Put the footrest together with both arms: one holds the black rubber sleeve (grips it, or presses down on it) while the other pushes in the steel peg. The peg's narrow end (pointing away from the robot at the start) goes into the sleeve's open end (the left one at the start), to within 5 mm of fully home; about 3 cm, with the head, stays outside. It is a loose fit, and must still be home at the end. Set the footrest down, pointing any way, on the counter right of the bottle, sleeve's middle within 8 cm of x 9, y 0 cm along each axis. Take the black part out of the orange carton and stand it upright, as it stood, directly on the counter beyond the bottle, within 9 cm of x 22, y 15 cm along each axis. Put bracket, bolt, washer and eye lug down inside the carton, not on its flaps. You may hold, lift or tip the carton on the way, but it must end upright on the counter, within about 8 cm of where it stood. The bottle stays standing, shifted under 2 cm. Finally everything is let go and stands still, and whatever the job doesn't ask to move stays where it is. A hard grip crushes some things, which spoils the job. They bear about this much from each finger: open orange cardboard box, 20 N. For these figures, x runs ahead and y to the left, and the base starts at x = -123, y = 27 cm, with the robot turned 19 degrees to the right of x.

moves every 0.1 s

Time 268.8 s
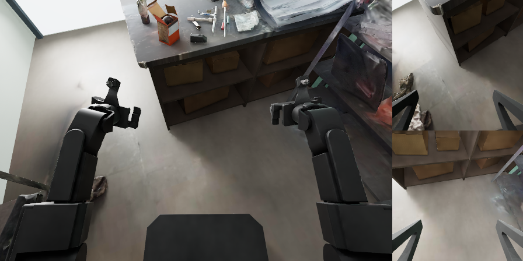C559 R574618343501569572599489509099e585602233 L434617343510569571595514473099e414598235

R520432465488492499500 L488427473487528506500
R518430465488491500500 L489422476488529506500
R519430466487491499500 L487424477488528507500
R519433472490492498500e597428514 L489435477488526507500e438431526
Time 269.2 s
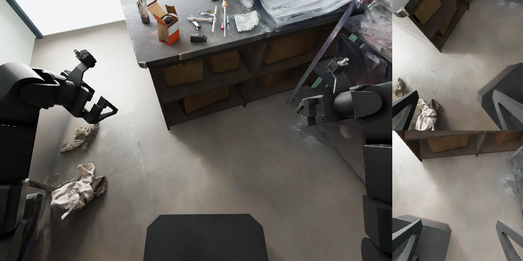C559 R578596327487585551597501523099e602593234 L432590331533584543574505433099e391581242

R517439475492492497500 L492446478488524507500e435412523
R516462475491491492500 L492466482490517507500
R508472487496494494500e541441506 L493479490494510506500
R495490494498496500500e516474504 L506493494497506499500e490476505
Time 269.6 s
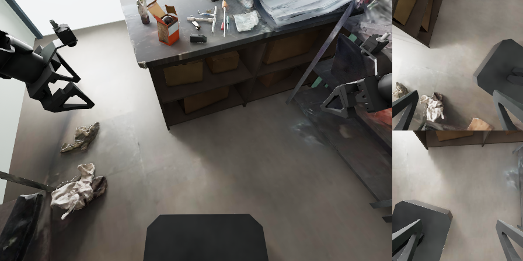C559 R583583319485591539595502530099e630566237 L430577324536590525558500419099e375558248

R501494499501497497500 L500500498e494486501
R501495502 L496499499
R500496501
R500496501
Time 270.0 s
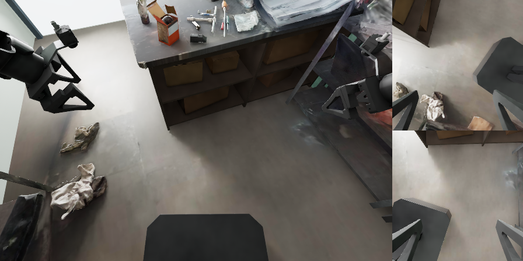C559 R583583318486591539595501531099e631564237 L430577324535590525558500418099e374555248

R500496501
R501496501
R501497501
R500498501
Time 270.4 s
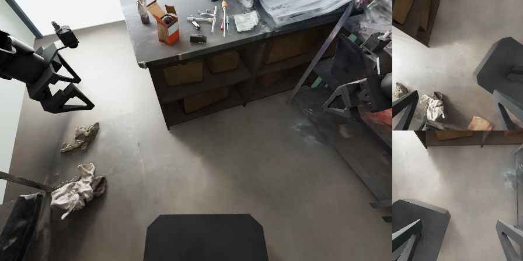C559 R583582319486590540595500531099e632564237 L430577324535590525558500418099e374555248

R499499500
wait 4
B505499501
B509498502
B514497503
B518496503
